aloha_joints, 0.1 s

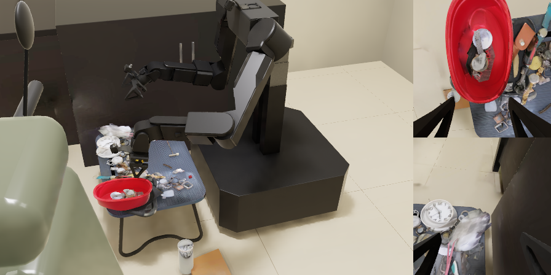R joints -6 10 0 -98 -2 0 50, 596 -269 225, 81 -8 -58, 0 -99 14, 99. L joints 45 -32 -62 73 59 26 -68, 632 232 162, 20 -3 -98, -14 -99 0, 69. Torso joints 243. Base. Camera 760 1597 1227, -23 -79 -56, -96 28 0
[0.789, -0.555, -1.075, 1.274, 1.029, 0.455, -1.182, 0.69, -0.108, 0.176, -0.001, -1.718, -0.039, 0.007, 0.879, 0.99, 0.243, 0.000, 0.000, 0.000]

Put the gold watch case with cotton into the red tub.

done
